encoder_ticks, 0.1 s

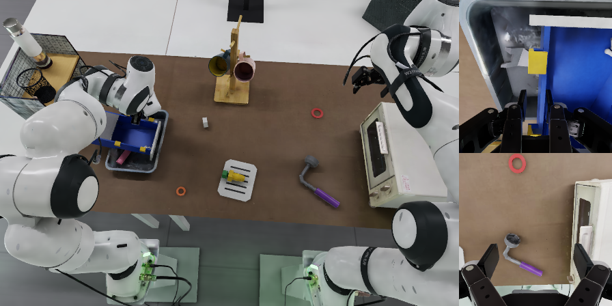R joints 0 -6 -3 -103 2 98 2, 534 -420 319, 2 4 -100, -9 -100 -4, 87. L joints 6 2 -14 -128 23 126 73, 523 411 88, 0 31 -95, -100 3 1, 26. Camera -40 12 1045, 41 1 -91, 6 -100 1
2044,1977,2010,874,2075,3164,2067,87,2118,2073,1887,588,2308,3481,2874,26

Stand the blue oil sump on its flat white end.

2044,1977,2010,874,2075,3164,2067,87,2142,2042,1911,554,2197,3525,3005,26
